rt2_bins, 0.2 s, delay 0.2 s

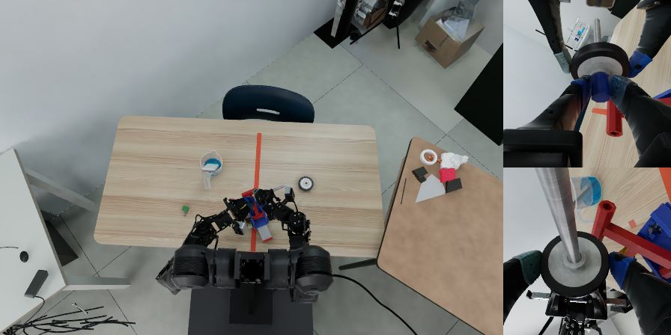R 266 -17 174, 57 70 -44, -35 -27 -89, 63. L 250 11 172, 59 -81 0, -40 -30 -87, 17. Camera -41 -6 1324, 35 1 -94, 2 -100 -1

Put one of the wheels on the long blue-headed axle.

0 128 128 128 128 127 128 27 128 127 129 127 130 127 255
